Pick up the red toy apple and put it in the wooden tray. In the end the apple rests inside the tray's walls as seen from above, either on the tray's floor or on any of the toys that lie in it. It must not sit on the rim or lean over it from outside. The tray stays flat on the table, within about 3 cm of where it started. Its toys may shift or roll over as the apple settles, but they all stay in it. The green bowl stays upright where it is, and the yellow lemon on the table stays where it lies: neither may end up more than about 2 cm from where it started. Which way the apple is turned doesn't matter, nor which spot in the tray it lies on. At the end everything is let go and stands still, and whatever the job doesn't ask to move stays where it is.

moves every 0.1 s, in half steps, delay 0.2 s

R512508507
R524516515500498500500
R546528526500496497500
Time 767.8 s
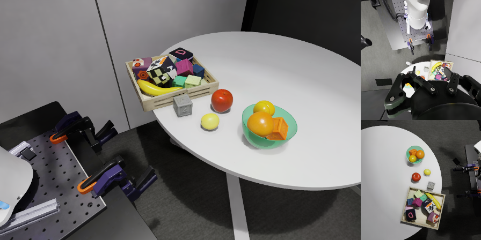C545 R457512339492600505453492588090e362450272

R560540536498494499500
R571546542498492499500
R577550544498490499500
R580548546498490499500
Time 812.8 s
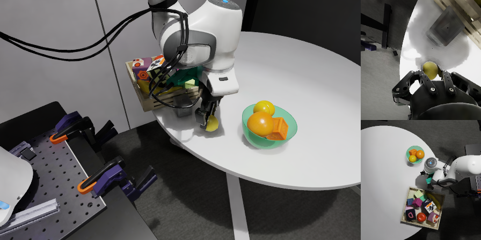C545 R516622366500600501552500585049e449467339

R500508503
R500508500
R500508500
R500508500
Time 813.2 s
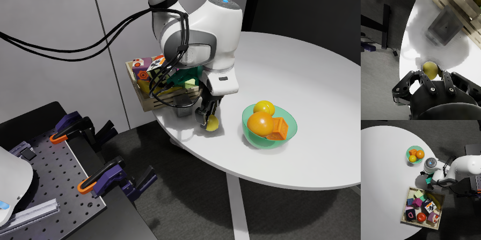C545 R516622367500600501553500585049e450467340

R498506499
R497502498
R497502498498500499522
R497502498498500499522
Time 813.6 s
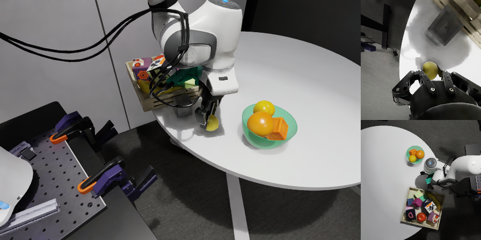C545 R516622367500600500553500585049e450467340

R497502498498500499522
R498500499498500499513
R500496500
R502492501
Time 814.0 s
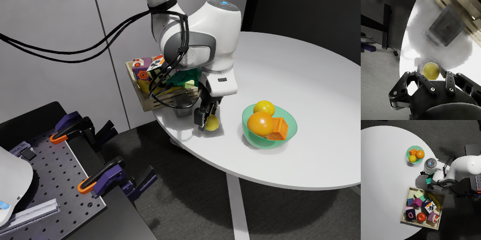C545 R516623366500600500553501584069e450467340

R503490500
R501492498
R500492497
R500492497
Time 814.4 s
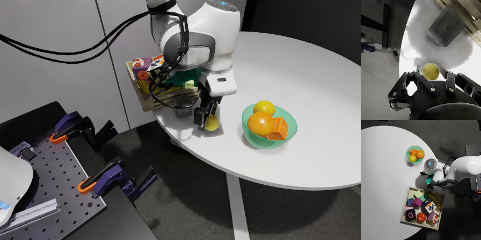C545 R516623367500600500553500585071e450468340

R500492497
R500494497
R497480498
R497468498
R494444498499500502519
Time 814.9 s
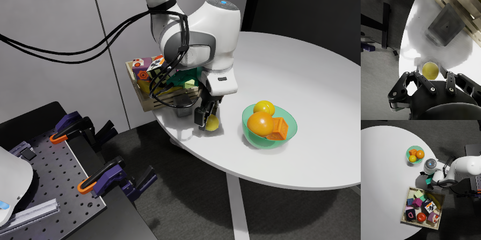C545 R517622367501600499553500585071e449467340

R488424496500500503519
R482396494499500504515
R479378492499500504505
R477364491
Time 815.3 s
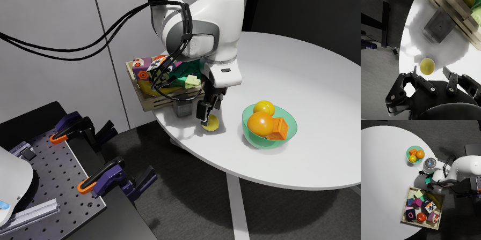C545 R519615368502600499553499585087e446463339

R474360491
R473360490
R473364490
R473406490
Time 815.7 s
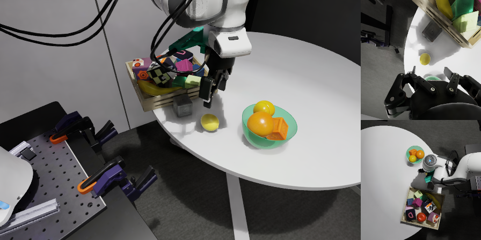C545 R519596368502600499553500585090e438454333

R474446491
R476484492
R480504493
R485508494
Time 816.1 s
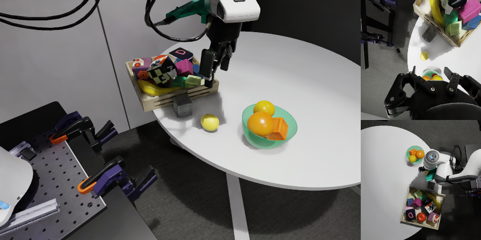C545 R518581367502600500554499584090e431446326

R488506496
R492502497
R496500499
hold
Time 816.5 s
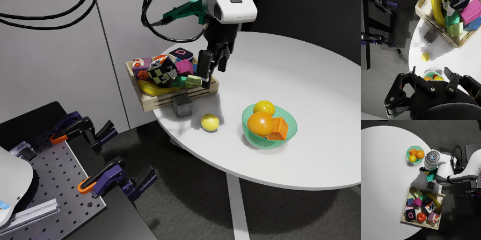C545 R517582367501600499554500584090e430446325

hold
hold
hold
hold
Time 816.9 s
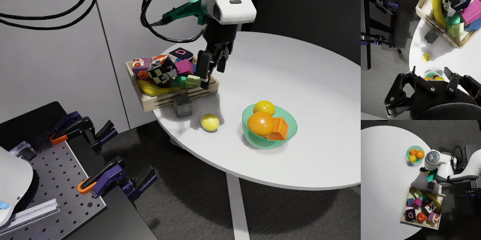C545 R516582366500600499553501584090e430446326

hold
hold
hold
hold
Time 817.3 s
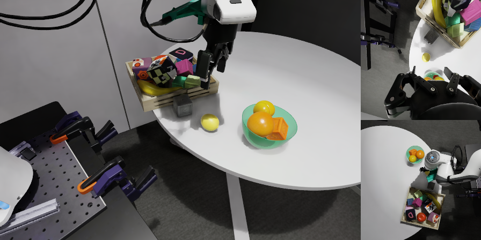C545 R516582367500600499553501584090e430446325

hold
hold
hold
hold
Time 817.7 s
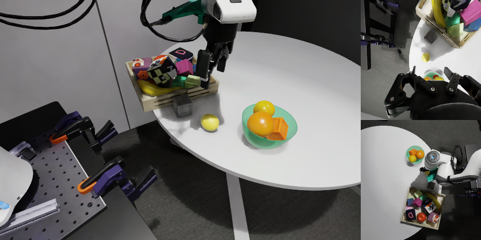C545 R516582367500600499553501584090e430446325

done
